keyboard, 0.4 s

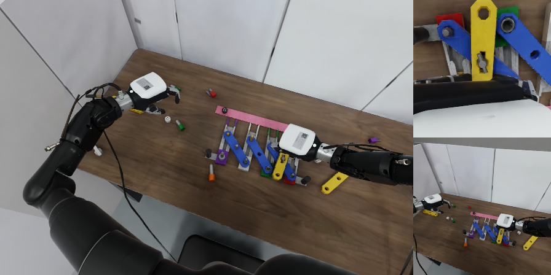R 269 764 319, 0 100 1, -92 0 40, 29, tips -46 133 169, -43 178 166, -39 122 101, -55 121 97, -76 122 92. L -123 675 449, 36 93 1, 80 -32 52, 44, tips 30 126 178, 28 186 176, 27 120 107, 46 120 106, 67 124 106. Camera 807, 0 90 44, 100 0 0

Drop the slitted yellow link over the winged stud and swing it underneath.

R> d6 r1 s3 e15 l1 x15
